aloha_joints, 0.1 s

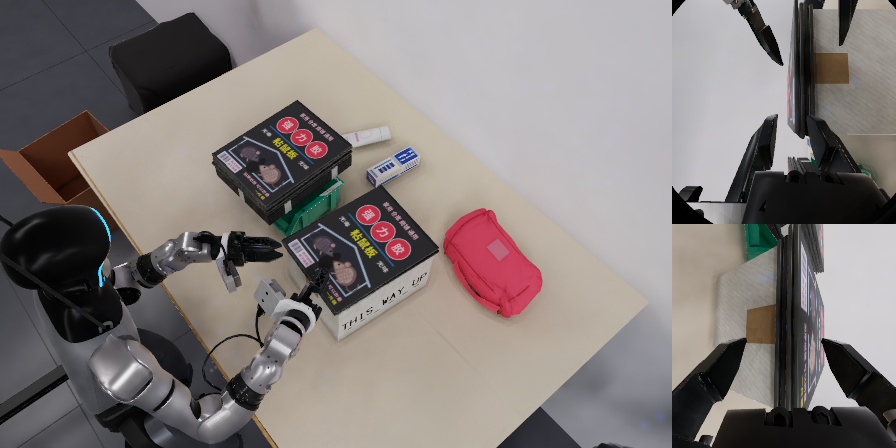R joints -31 -34 -12 -11 -30 -9 66, 359 -137 144, 72 54 -43, 51 0 86, 81. L joints -27 -2 -15 -20 80 -12 -32, 336 -35 164, 80 -60 -2, -1 2 -100, 32. Camera 90 -581 1151, 32 45 -84, 82 -58 0
[-0.471, -0.042, -0.263, -0.352, 1.404, -0.203, -0.553, 0.40, -0.545, -0.600, -0.212, -0.199, -0.523, -0.157, 1.154, 0.99]

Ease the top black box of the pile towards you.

[-0.475, -0.043, -0.264, -0.352, 1.398, -0.205, -0.551, 0.40, -0.541, -0.602, -0.211, -0.193, -0.526, -0.160, 1.148, 1.00]
